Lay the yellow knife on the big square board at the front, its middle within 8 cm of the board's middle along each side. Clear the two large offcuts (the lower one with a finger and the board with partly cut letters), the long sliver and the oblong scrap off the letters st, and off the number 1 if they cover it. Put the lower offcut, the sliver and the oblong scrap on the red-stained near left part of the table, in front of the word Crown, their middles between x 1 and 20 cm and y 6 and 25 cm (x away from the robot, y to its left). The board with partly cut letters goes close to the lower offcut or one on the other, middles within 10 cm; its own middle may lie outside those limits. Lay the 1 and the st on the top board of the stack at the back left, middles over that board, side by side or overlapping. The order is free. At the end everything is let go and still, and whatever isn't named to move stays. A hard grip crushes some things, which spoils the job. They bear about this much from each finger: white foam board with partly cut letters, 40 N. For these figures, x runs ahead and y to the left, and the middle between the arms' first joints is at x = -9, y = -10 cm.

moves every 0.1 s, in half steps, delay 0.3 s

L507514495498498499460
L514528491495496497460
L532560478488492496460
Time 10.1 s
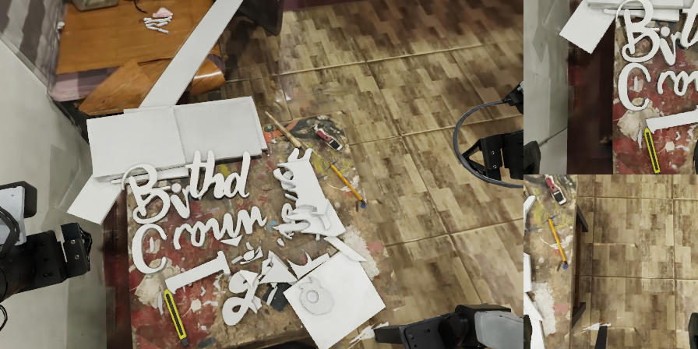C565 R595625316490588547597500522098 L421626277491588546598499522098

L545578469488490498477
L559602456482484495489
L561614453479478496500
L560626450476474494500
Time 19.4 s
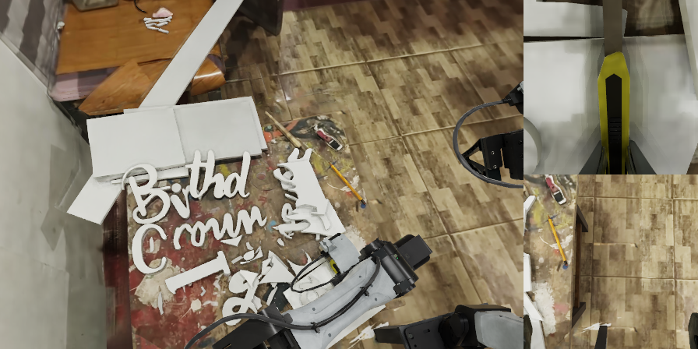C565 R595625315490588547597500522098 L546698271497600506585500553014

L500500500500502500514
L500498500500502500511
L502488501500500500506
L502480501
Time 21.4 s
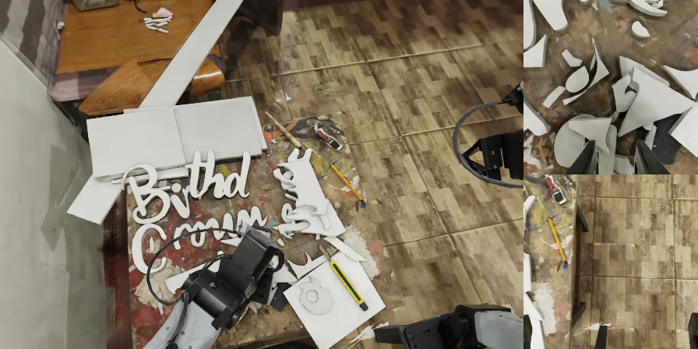C565 R595625315490588547597500522098 L487683277523592531592489463025

L396500480532610487500
L411498485533602484500
L443486502538586484500
L467474519542568484500
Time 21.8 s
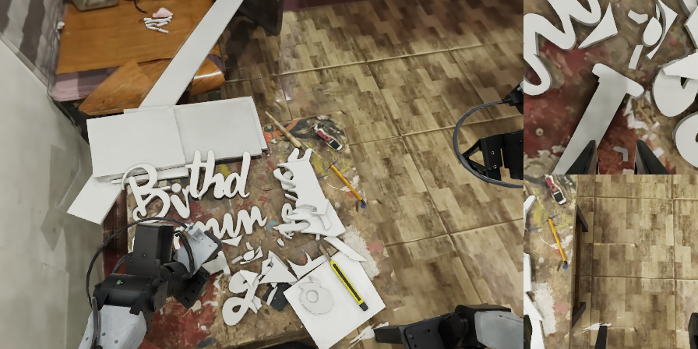C565 R595625315490588547597500522098 L462686275535591523571490430025

L496472516536548487500
L505478512526530489500
L511482508518516491500
L510484507514508491500
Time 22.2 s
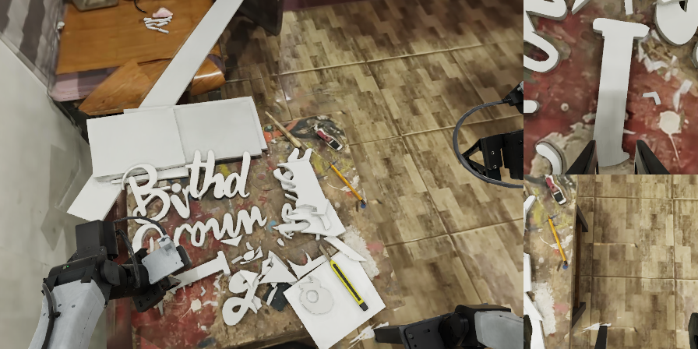C565 R595625315490588547597500522098 L452686275546587518544495411025

L510484507512504490500
L510484507510502489500
L508486506507502490500
L504490505505500494500
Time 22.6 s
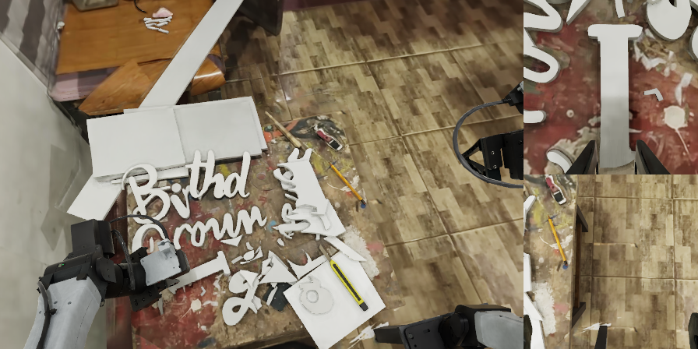C565 R595625315490588547597500522098 L452685275548586518538498408025

L503492504
L501494503
L500496500
hold
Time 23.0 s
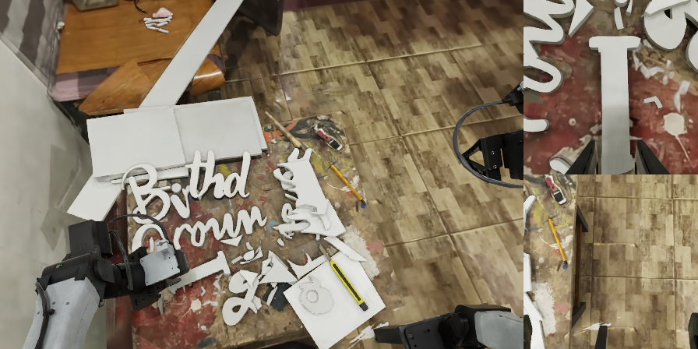C565 R595625315490588547597500522098 L453684276551584520538499407025

hold
hold
hold
hold
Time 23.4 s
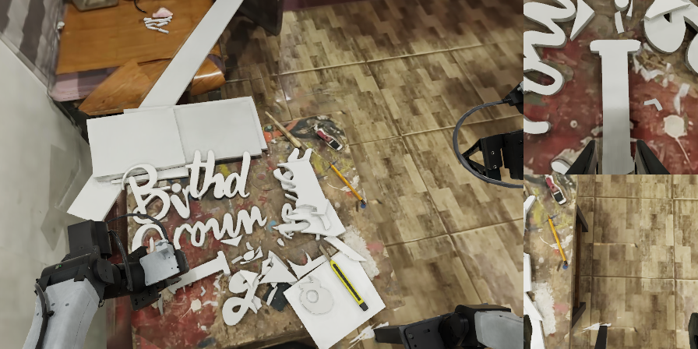C565 R595625315490588547597500522098 L454683276552583521538500407025

L510510503499500502518
L522520509499500502518
L546540515497500501509
L569562511492498498500
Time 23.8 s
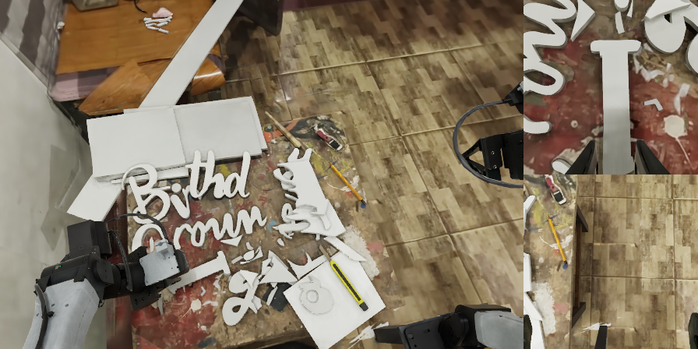C565 R595625315490588547597500522098 L453683276552583521538500407033

L564578495483496498500
L547586484477494497500
L524582479479492501500
L513576475481494501500
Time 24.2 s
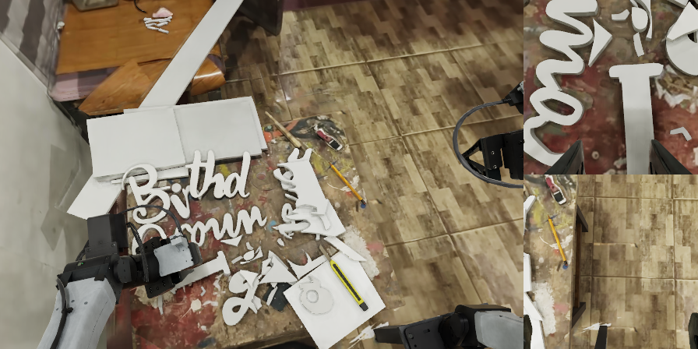C565 R595625315490588547597500522098 L462687283552581527535509407042

L506566471483496502500
L505558473485498503500
L505546473485500503500
L505538473487500502500
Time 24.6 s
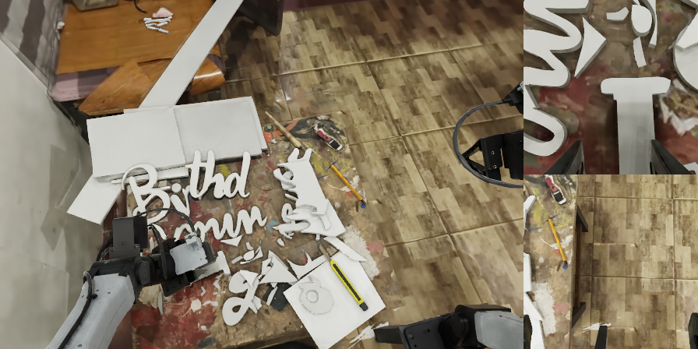C565 R595625315490588547597500522098 L464695284552581526538505408042

L504532475487500502500
L504530475487500502500
L504530475487500502500
L504530475489500503500
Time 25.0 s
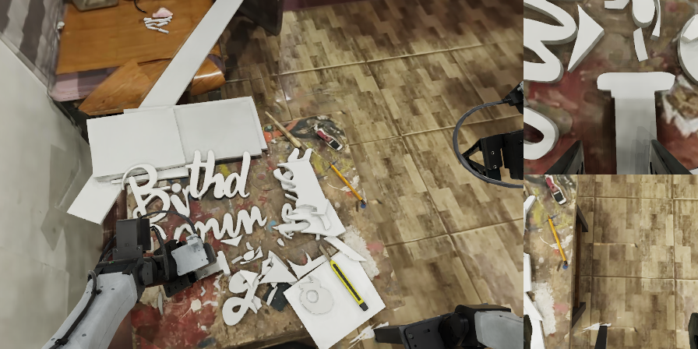C565 R595625315490588547597500522098 L464697283552582525538504408042

L504524479490500502500
L502514488
L500506496
L501502498
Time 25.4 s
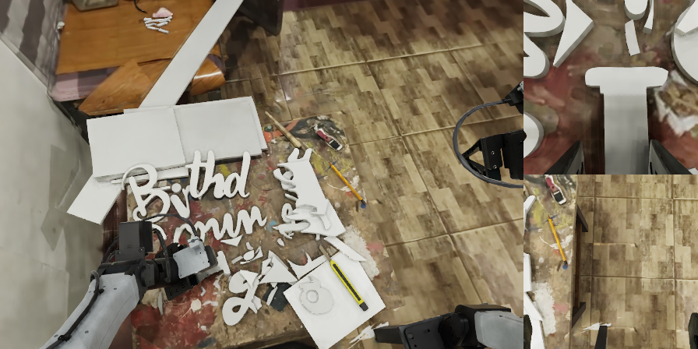C565 R595625315490588547597500522098 L465700281552583522538501408042

L501502498
hold
hold
hold
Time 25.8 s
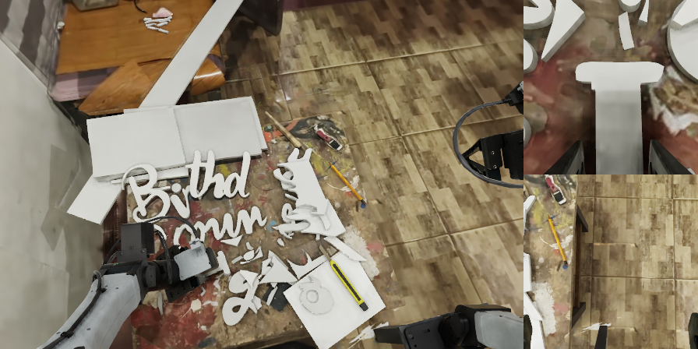C565 R595625315490588547597500522098 L465701280551583521538500408042

hold
L500498500502500501494
L500498500500500500494
L500498500500500500488
L500498500500500500488
L500498500500500500488
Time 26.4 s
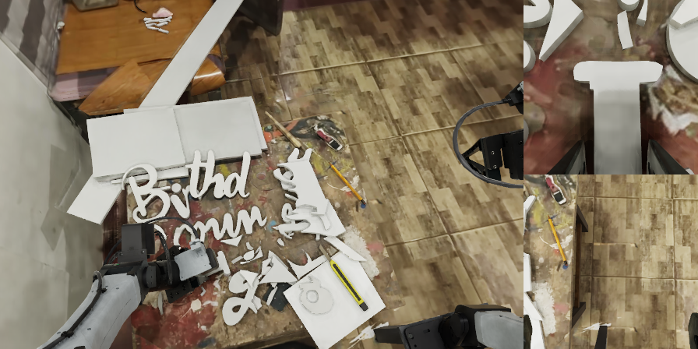C565 R595625315490588547597500522098 L465701280551583521538500408037

L500498500500500500488
L500498500500500500488
L500498500500500500494
L500498500500500500494
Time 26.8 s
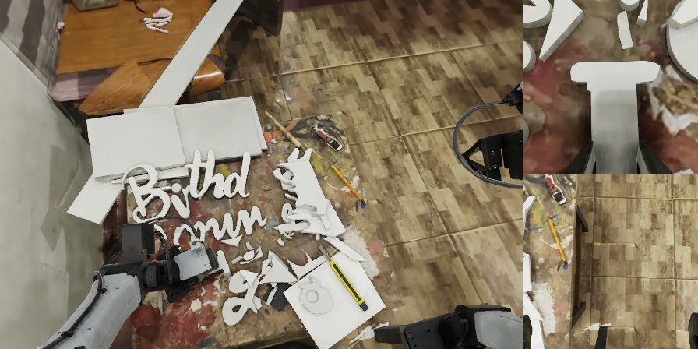C565 R595625315490588547597500522098 L465701280551583521538500408027

L501490503500500500494
L500480504502500501504
L501458507502498501500
L499438515504494502500
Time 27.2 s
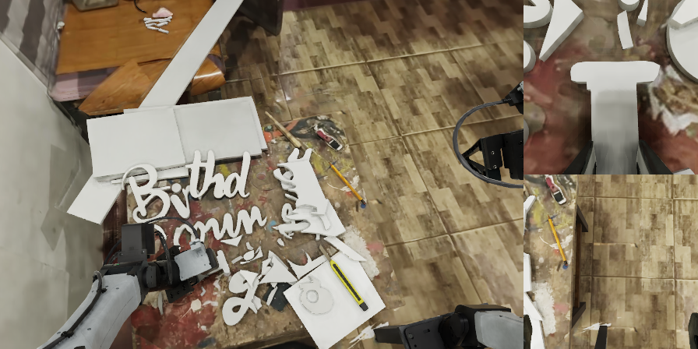C565 R595625315490588547597500522098 L465701280551583521538500408027

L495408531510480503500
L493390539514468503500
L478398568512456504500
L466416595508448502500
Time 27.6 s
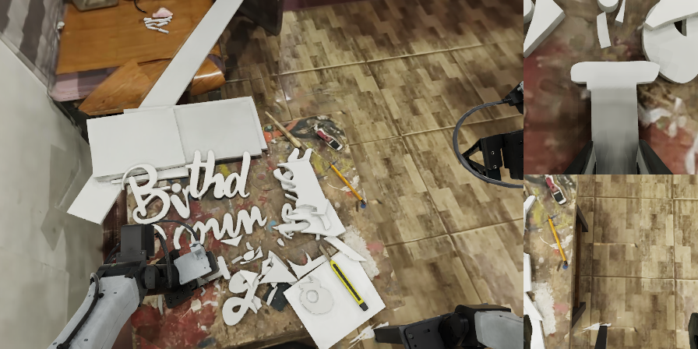C565 R595625315490588547597500522098 L465697277551584517540494408027

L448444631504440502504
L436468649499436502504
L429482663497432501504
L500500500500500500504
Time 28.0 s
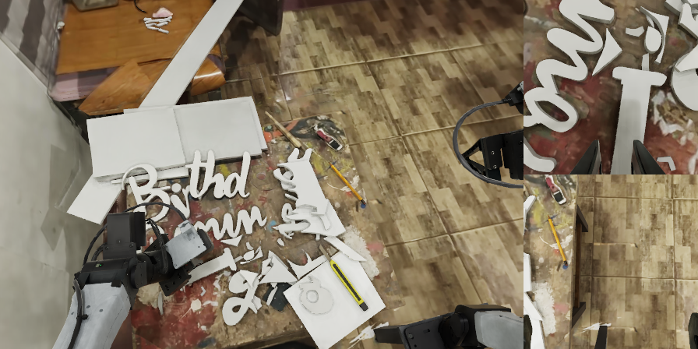C565 R595625315490588547597500522098 L463682289544584532559500419020

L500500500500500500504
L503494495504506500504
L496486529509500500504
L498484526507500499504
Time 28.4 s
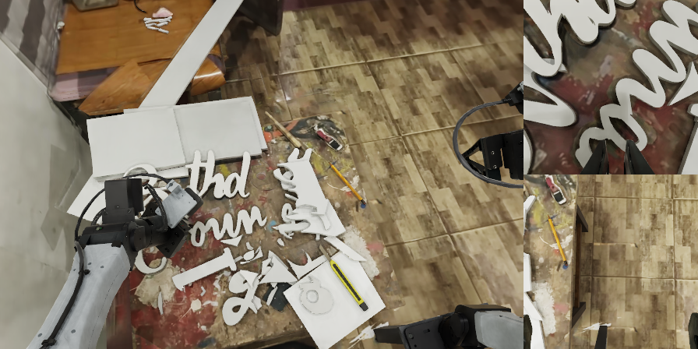C565 R595625315490588547597500522098 L458684297538586534571496430010

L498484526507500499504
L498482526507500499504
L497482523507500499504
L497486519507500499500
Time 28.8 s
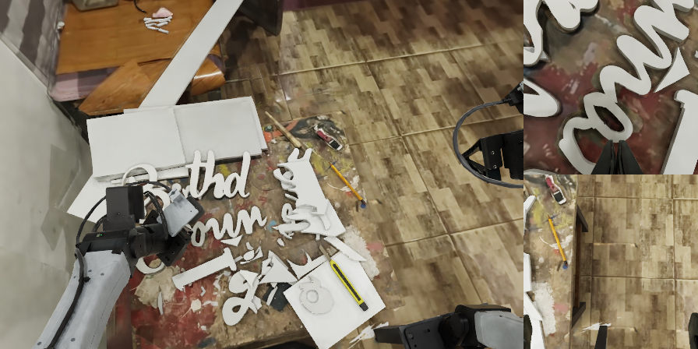C565 R595625315490588547597500522098 L458684298538586534571497430002

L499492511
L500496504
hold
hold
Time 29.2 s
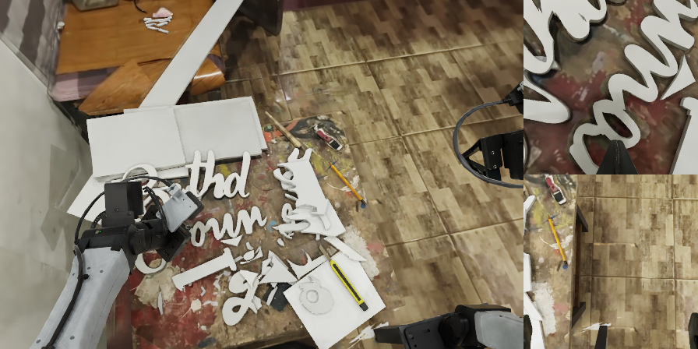C565 R595625315490588547597500522098 L458682301538585537571499430000

hold
hold
hold
L499500488502508501540
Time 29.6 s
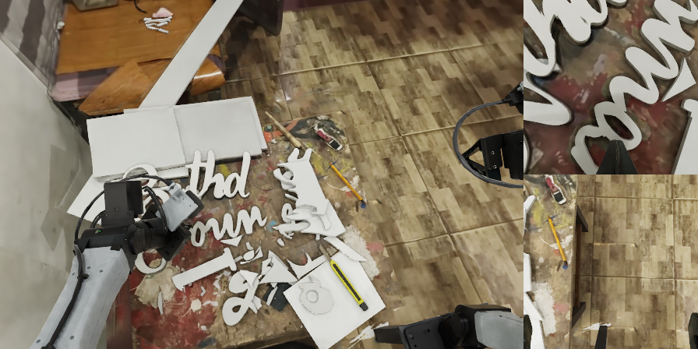C565 R595625315490588547597500522098 L458682301538585537571499430000

L500500475503514499540
L498502443506532501527
L497502410507548499507
L498502395511554501500
L503500403513558500500
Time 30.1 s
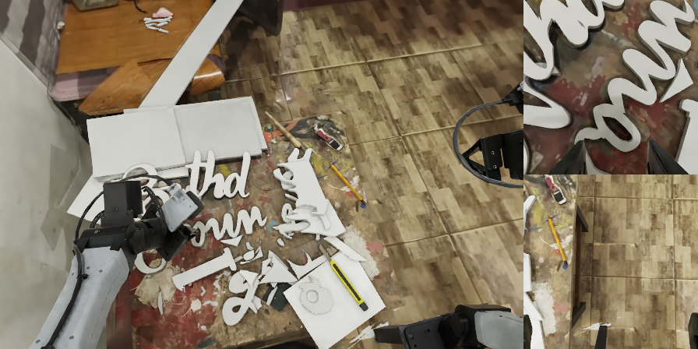C565 R595625315490588547597500522098 L458682300541584536567499426042

L508502421513548500500
L507504438512540499500
L507506456509526500500
L508506468504516500500
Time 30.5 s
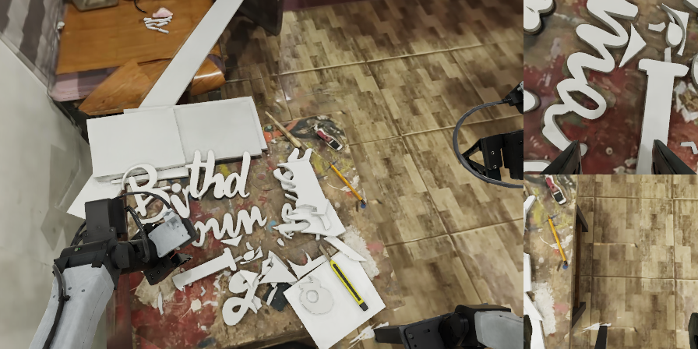C565 R595625315490588547597500522098 L457681286549583528549501413046

L508508472501510498500
L507508474498506499500
L505508473
L505508473
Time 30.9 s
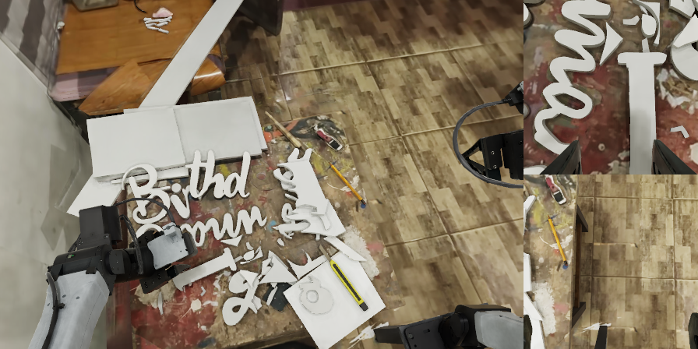C565 R595625315490588547597500522098 L457681284551582527540505408046

L503506481
L501504489
L501502494
L500502496
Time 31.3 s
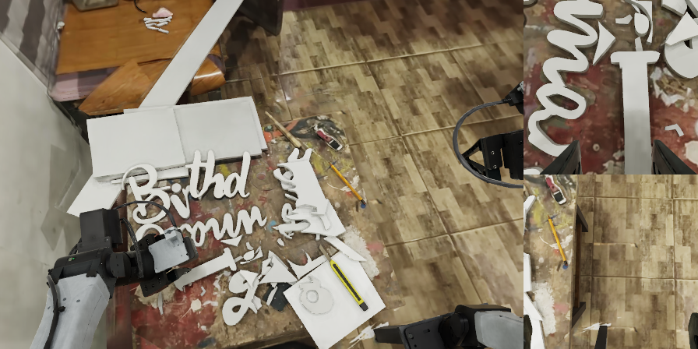C565 R595625315490588547597500522098 L458681282552582526538505408046

hold
hold
hold
L509512500
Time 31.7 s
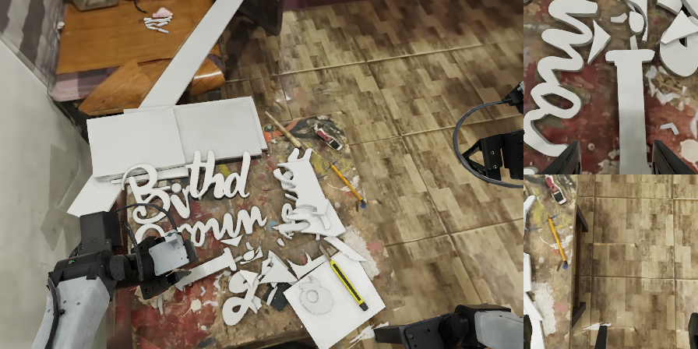C565 R595625315490588547597500522098 L458681281552582525538505408046

L519524499499500497500
L535546498496498495500
L553562498493498496500
L548568494489496494500
L536572492485494494500
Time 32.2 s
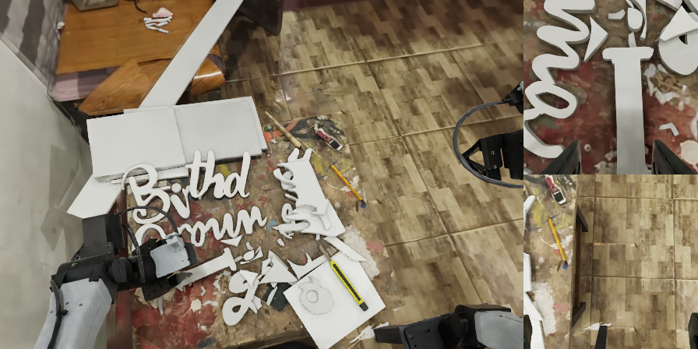C565 R595625315490588547597500522098 L459684281552581526538506408046

L519562494486494497500
L512554495488496498500
L508542497491498500500
L506538497493498501500
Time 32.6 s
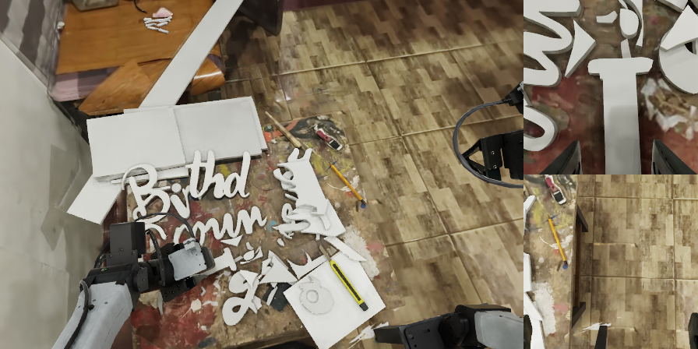C565 R595625315490588547597500522098 L465694281554581525538504408046

L505526498
L505520498493498501500
L505514498
L506514501
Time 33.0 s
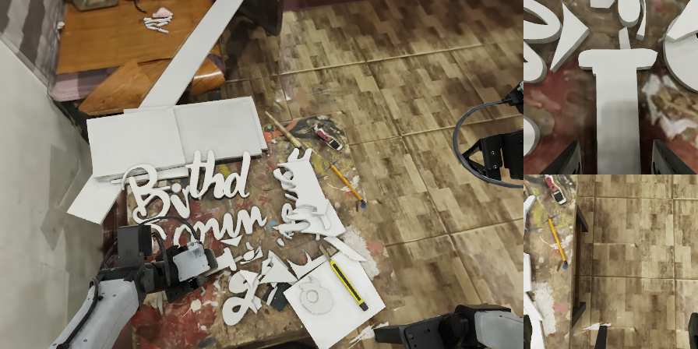C565 R595625315490588547597500522098 L466699281554581525539502408046

L506512501
L504512500
L502510501
L499506502
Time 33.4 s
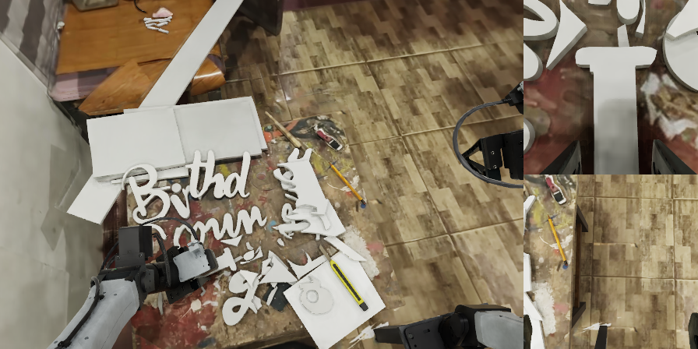C565 R595625315490588547597500522098 L466699280554581524539502408046

L499504502
hold
hold
hold
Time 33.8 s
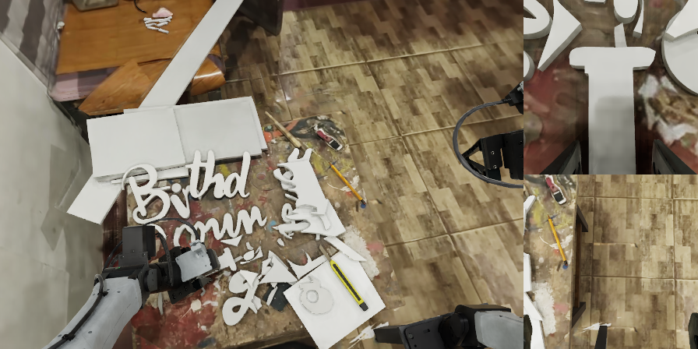C565 R595625315490588547597500522098 L466701280554581523539500408046

hold
hold
L499498502503502499494
L499498502503500499494
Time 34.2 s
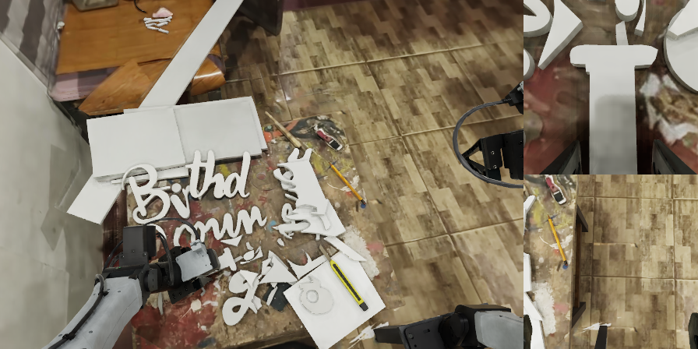C565 R595625315490588547597500522098 L466701280553582523539500408046

L500498500500500500488
L501500498500500500488
L501500498500500500488
L501500498500500500488
L501500498500500500488
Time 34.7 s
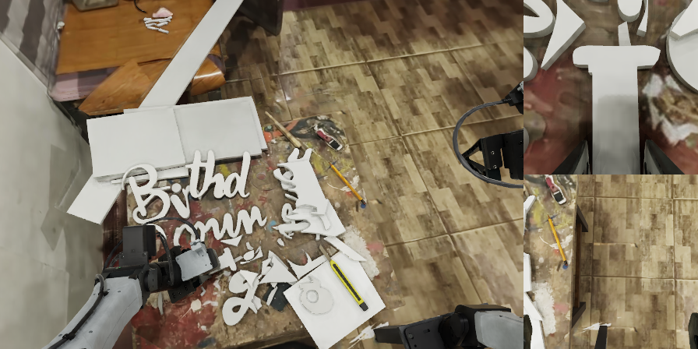C565 R595625315490588547597500522098 L466701281553581523539501408030

L501500498500500500488
L501500498500500500494
L501500498500500500494
L500492500500500500494
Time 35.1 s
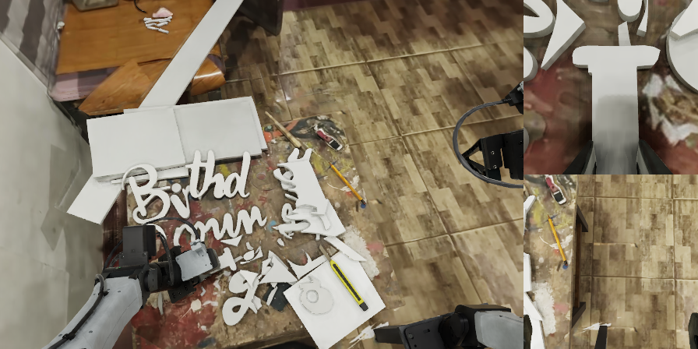C565 R595625315490588547597500522098 L466701281553581523539501408027

L501482503500500500504
L501460503500498500500
L500438509503494499500
L495406527508480502500
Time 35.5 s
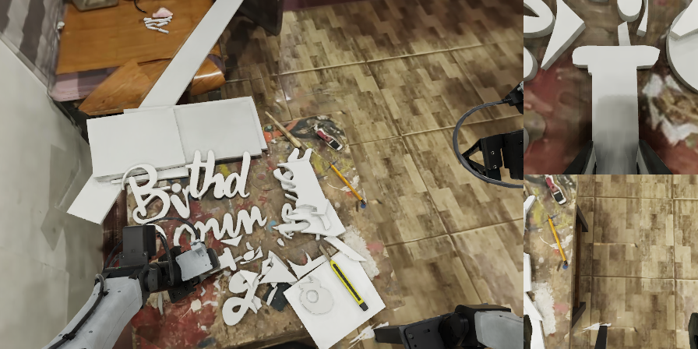C565 R595625315490588547597500522098 L466701280553582523539500408027

L493386539512466504500
L476396571509454505500
L463414598505446503500
L443446631499440502500
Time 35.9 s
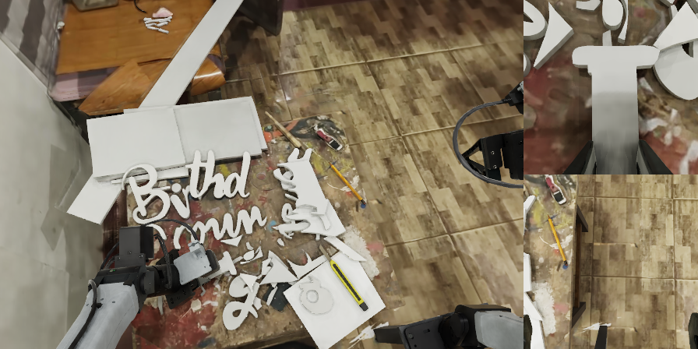C565 R595625315490588547597500522098 L467691278552582523545497411027

L432470647495436502500
L423482661495432502500
L417482664496430503500
L416478666498428504500
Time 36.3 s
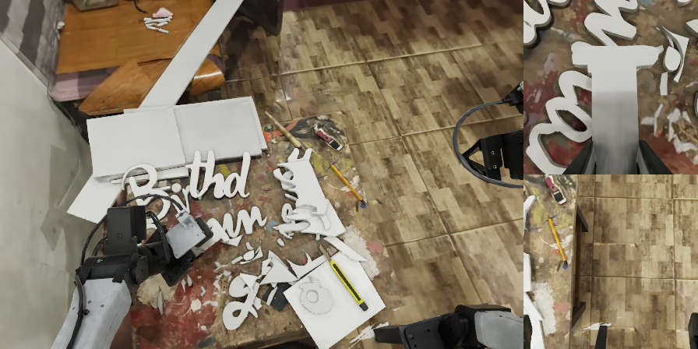C565 R595625315490588547597500522098 L462682295543582537566499425027

L413478667500428504500
L411478666500428504500
L408478664500428504500
L406480659498428504500
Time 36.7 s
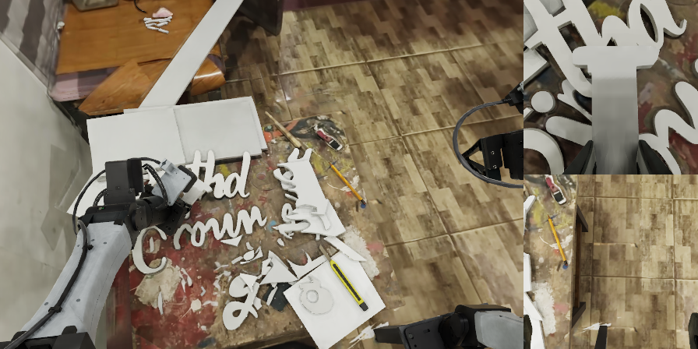C565 R595625315490588547597500522098 L452681321529584545586498449027

L404482658500430504500
L410490643502434505500
L417500626502438505500
L431522588502442505500
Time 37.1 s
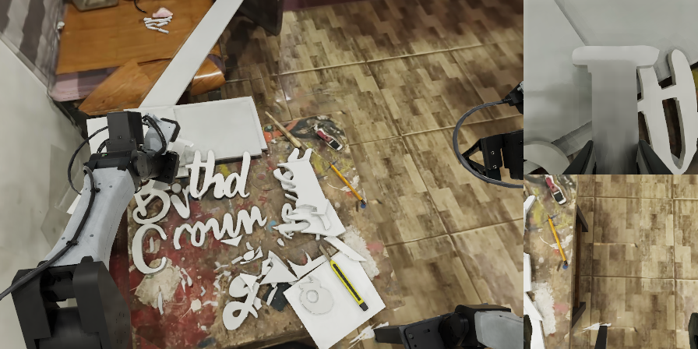C565 R595625315490588547597500522098 L442680347512586549598498478027

L444540564503446506500
L459548535502460505500
L466544525502472505500
L477528522504484505500
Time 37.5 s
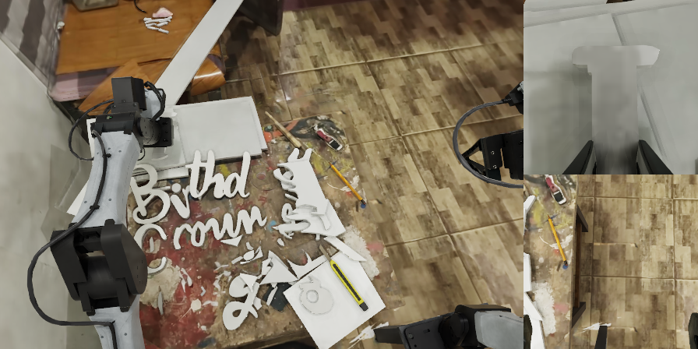C565 R595625315490588547597500522098 L435683362500587550600499501027

L483516520506490505500
L485504517506494505500
L487502511503494504500
L487504507501496503500
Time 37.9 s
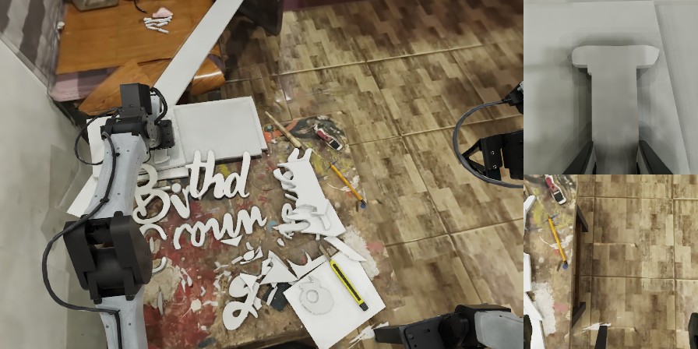C565 R595625315490588547597500522098 L432692365493587549599500514027

L487504507501496503500
L487502507502496505500
L487502507502496505500
L489500508
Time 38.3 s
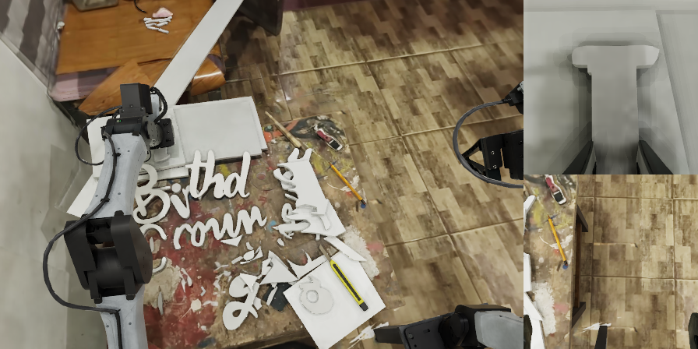C565 R595625315490588547597500522098 L432692366493587550599500515027

L492498507
L495494504
L496494503
L498494504
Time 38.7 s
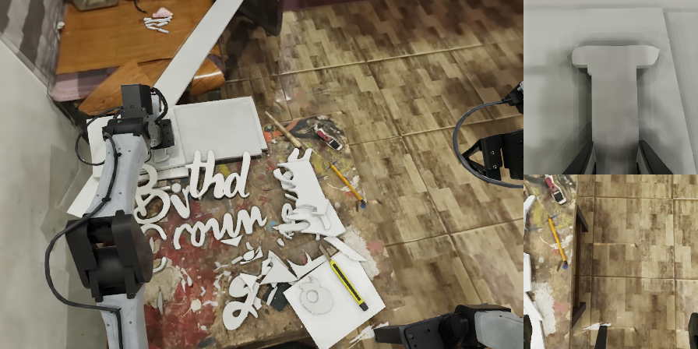C565 R595625315490588547597500522098 L431693366491587549599501516027

L499494502
L499494502
L499496502
L499496502
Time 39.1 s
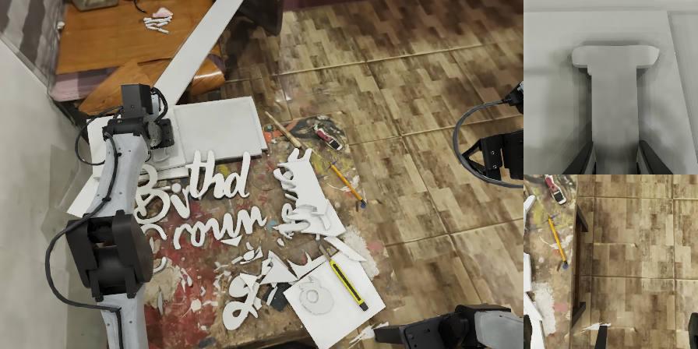C565 R595625315490588547597500522098 L430693366490586550599502516027

hold
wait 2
R489510503500500500474 L500498500501500498514
R477518506498500499474 L500496500501500498513
R451544513496500500487 L500488500501500498508
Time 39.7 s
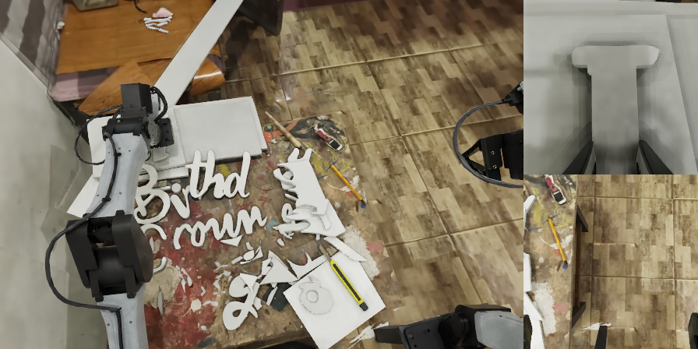C565 R595625315490588547597500522098 L430692367490586550599502516027

R429560519495502502500 L501478503
R409582523491506500500 L502458501498502499500
R401590525489510499500 L502450501
R395602529487514500500 L500452482496510498500
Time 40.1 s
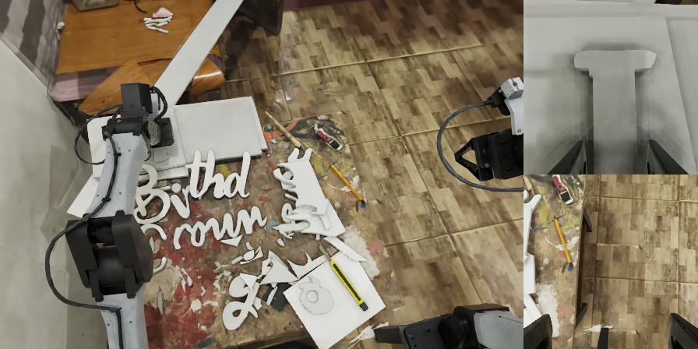C565 R589629318488588546597500526073 L430691367490586550599502516039

R397606530488516498500 L499456463494516499500
R397606530488516498500 L494456411491522500500
R397604530488514498500 L487432374494526499500
R396604531488512498500 L482406349498528499500
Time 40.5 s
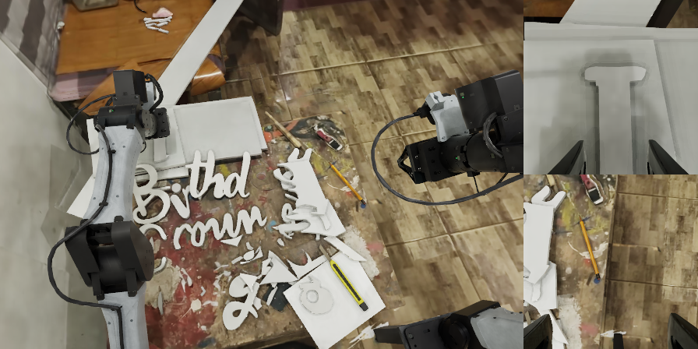C565 R567646323486590541596502529073 L431684366491587549599502515039

R394604531488512496500 L482398344501532498500
R398598528490510497500 L487418338498536499500
R398584532494510499500 L491440335496538498500
R409558536499510502500 L494452330492540498500
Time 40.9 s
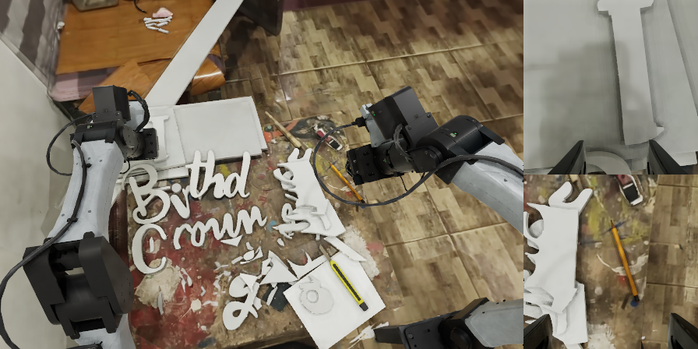C565 R548664328487593534596503527073 L426675344495589545600503505039

R420544533501508503500 L496452329492540498500
R441528526503508504500 L497448332495540497500
R457518523504506502500 L499450333496542498500
R473504517505506503500 L500454340497542496500
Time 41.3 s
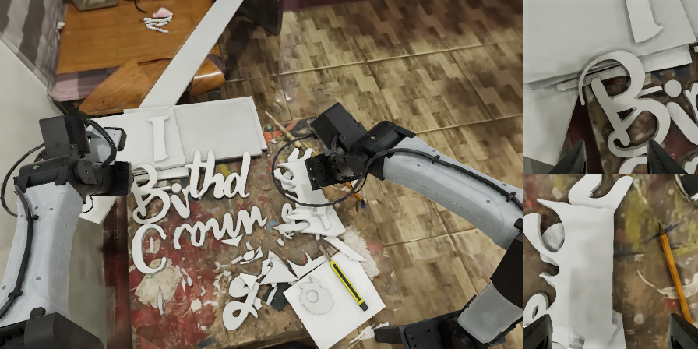C565 R533679331490595528597503526073 L422665317501591541600503492039

R483496516505504503500 L502458348497542496500
R489492512506504501500 L507468370499538497500
R490492511506502501500 L509474392501536498500
R490494511506502501500 L514486422502530496500
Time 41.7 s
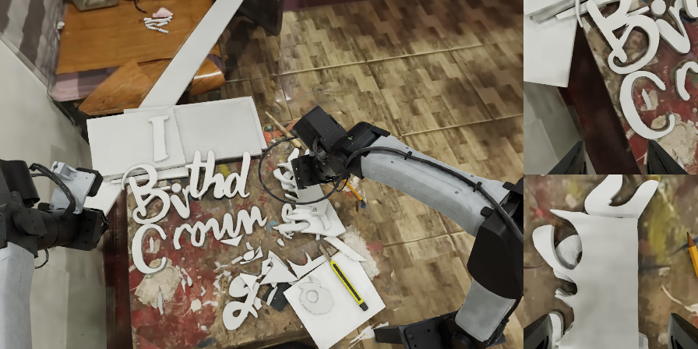C565 R529682333489595528597504524073 L418657293506593536598501480039

R490494511 L516494443503526495500
R491494509 L519502467503520495500
R495496506 L522504480501514494500
L523506485502510492500
